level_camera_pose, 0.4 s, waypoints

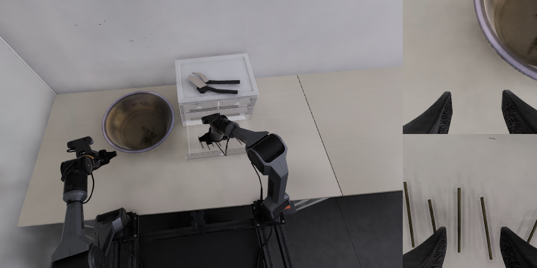R 47 948 459, -5 98 18, 96 0 28, 50. L -414 789 307, -19 86 48, 94 2 35, 45. Camera 988, -2 89 46, 100 2 0
R512737365495598518596500528050 L397697327481586548594502535045

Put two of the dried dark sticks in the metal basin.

R512741365496598518596499528050 L397697327481586548594502535046
